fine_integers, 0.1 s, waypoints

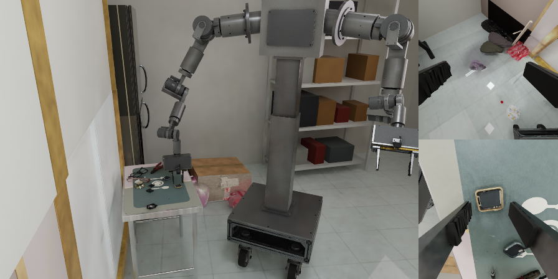R 376 -539 41, 0 0 -100, 62 -78 0, 49. L 621 522 437, 72 0 -69, -1 -100 -1, 96. Base. Camera 1843 354 930, -85 -40 -34, -42 91 0
37631,-53861,4060,29634,10335,27,4898,62083,52165,43687,-28854,274,-12247,9590,0,0,0

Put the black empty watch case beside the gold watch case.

37639,-53879,5338,30259,8367,7,4806,62095,52145,43737,-28857,274,-12247,9586,-12,2,1
